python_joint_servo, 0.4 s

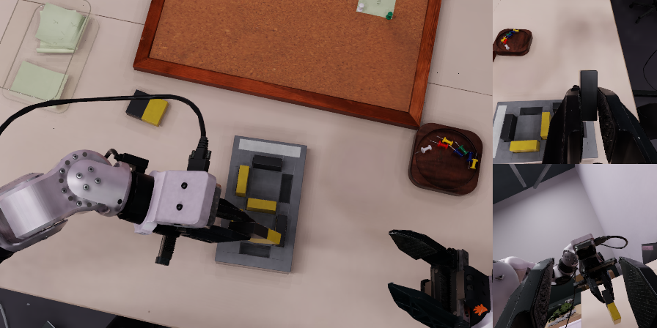R joints -11 -48 -13 2 81 31 82, 228 -162 247, 18 84 51, 92 5 -39, 51. L joints -50 52 -29 -26 -53 46 -42, 237 -11 169, 2 -89 -45, -100 -4 3, 12. Camera 143 -37 844, 23 5 -97, 23 -97 0
right.servo_j([-0.187, -0.840, -0.233, 0.037, 1.419, 0.547, 1.428])
right.gripper.move(0.051)
left.servo_j([-0.877, 0.908, -0.511, -0.450, -0.931, 0.797, -0.737])
left.gripper.move(0.012)

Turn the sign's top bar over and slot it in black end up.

right.servo_j([-0.179, -0.845, -0.243, 0.042, 1.418, 0.546, 1.424])
right.gripper.move(0.052)
left.servo_j([-1.174, 0.768, -0.695, -0.390, -0.969, 1.192, -0.611])
left.gripper.move(0.000)
